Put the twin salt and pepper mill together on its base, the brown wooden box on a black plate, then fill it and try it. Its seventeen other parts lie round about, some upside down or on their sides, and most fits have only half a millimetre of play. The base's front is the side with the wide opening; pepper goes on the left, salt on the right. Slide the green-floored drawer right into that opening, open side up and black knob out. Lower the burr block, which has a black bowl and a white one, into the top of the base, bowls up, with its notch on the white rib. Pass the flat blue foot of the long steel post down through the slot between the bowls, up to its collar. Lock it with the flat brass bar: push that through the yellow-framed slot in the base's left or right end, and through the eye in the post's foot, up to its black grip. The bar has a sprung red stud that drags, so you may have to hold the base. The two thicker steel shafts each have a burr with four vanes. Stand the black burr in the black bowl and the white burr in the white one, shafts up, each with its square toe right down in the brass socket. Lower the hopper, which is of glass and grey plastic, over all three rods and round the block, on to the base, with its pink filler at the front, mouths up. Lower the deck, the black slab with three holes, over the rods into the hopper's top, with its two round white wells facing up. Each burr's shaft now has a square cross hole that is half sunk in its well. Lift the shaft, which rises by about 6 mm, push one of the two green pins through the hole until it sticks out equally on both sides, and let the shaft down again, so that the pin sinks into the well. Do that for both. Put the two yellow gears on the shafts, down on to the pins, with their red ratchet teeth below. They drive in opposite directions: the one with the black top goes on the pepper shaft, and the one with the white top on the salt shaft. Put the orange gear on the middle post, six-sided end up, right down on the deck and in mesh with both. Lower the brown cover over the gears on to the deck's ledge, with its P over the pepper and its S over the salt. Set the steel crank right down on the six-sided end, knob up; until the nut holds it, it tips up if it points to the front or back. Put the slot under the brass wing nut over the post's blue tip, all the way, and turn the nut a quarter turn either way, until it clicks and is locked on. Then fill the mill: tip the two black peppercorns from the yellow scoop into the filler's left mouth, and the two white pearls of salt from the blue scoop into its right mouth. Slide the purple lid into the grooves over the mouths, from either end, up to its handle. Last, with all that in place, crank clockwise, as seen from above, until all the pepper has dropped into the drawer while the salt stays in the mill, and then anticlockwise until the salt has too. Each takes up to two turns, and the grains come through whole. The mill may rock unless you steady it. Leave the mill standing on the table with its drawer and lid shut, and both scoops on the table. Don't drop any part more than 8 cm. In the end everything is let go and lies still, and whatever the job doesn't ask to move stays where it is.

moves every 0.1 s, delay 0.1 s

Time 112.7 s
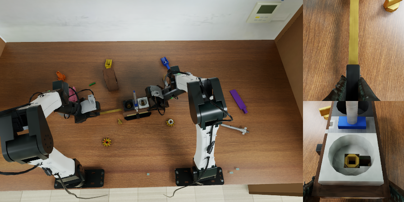C565 R495709346420558483479500598064 L435710332552584513521502402014

R497498498 L509500501
R497498498 L513500502
R497498498 L517500502
R497498498 L516500501
R497498498 L515500500
